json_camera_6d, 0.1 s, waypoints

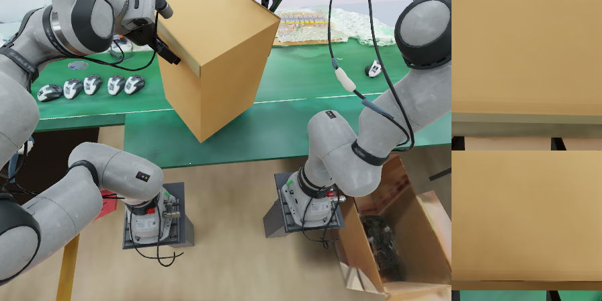R 82 -472 844, -45 54 71, -69 -71 11, 72. L -166 -291 739, 39 13 91, 60 71 -36, 72. Camera 965, 0 -43 -90
{"right": {"position": [0.082, -0.472, 0.844], "rotation": [-0.570, 0.440, -0.694, -0.691, -0.714, 0.114], "gripper": 0.072}, "left": {"position": [-0.166, -0.291, 0.739], "rotation": [0.693, -0.691, -0.203, 0.604, 0.711, -0.360], "gripper": 0.072}}

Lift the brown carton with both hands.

{"right": {"position": [0.038, -0.492, 0.835], "rotation": [-0.469, 0.453, -0.758, -0.747, -0.661, 0.067], "gripper": 0.071}, "left": {"position": [-0.123, -0.327, 0.741], "rotation": [0.602, -0.767, -0.222, 0.685, 0.639, -0.350], "gripper": 0.072}}
